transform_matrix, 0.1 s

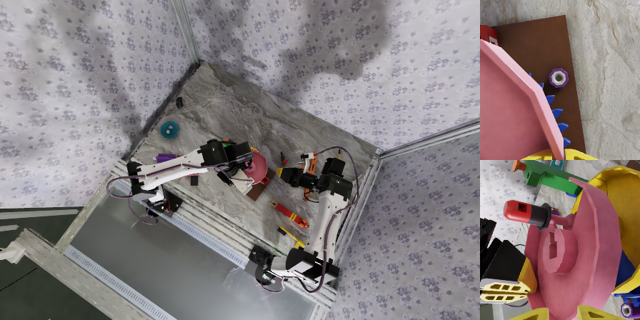R 347 -119 245, -7 92 -39, 40 -33 -85, 12. L 243 7 197, -10 -39 -92, -96 26 -1, 3. Camera 168 -44 942, 20 11 -97, 50 -87 0
right matrix: 0.913 0.401 -0.067 0.347 0.214 -0.334 0.918 -0.119 0.346 -0.853 -0.391 0.245; gripper: 0.012
left matrix: -0.246 -0.964 -0.098 0.243 -0.882 0.264 -0.390 0.007 0.402 -0.010 -0.916 0.197; gripper: 0.003

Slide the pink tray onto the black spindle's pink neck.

right matrix: 0.913 0.402 -0.067 0.347 0.214 -0.333 0.918 -0.119 0.346 -0.853 -0.390 0.245
left matrix: -0.259 -0.961 -0.092 0.249 -0.875 0.274 -0.400 0.014 0.410 -0.023 -0.912 0.200; gripper: 0.000
